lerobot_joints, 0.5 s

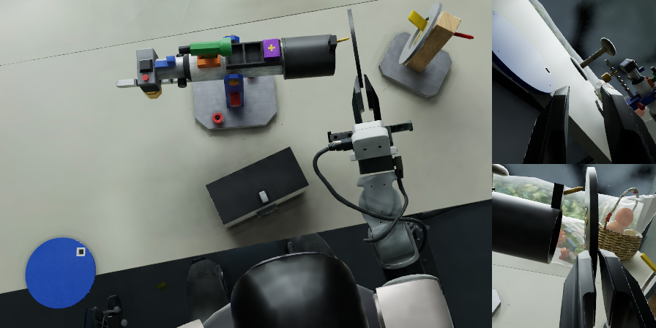R joints 8 -15 5 -41 -2 19 -10, 314 -180 175, 99 -6 14, -10 -96 26, 5. L joints 50 31 -11 11 -112 -32 -80, 71 288 44, 98 9 19, -9 -60 79, 22. Camera 77 42 933, 20 -4 -98, -21 -98 0
{"right_j1.pos": 7.8, "right_j2.pos": -15.1, "right_j3.pos": 4.9, "right_j4.pos": -41.2, "right_j5.pos": -2.1, "right_j6.pos": 18.9, "right_j7.pos": -9.8, "right_grip.pos": 6, "left_j1.pos": 50.4, "left_j2.pos": 30.8, "left_j3.pos": -10.7, "left_j4.pos": 10.6, "left_j5.pos": -112.2, "left_j6.pos": -31.7, "left_j7.pos": -79.5, "left_grip.pos": 27}

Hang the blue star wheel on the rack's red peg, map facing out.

{"right_j1.pos": 7.9, "right_j2.pos": -15.3, "right_j3.pos": 4.1, "right_j4.pos": -40.8, "right_j5.pos": -2.2, "right_j6.pos": 18.4, "right_j7.pos": -9.9, "right_grip.pos": 0, "left_j1.pos": 42.6, "left_j2.pos": 28.4, "left_j3.pos": 15.5, "left_j4.pos": 31.8, "left_j5.pos": -112.4, "left_j6.pos": 25.9, "left_j7.pos": -71.1, "left_grip.pos": 27}
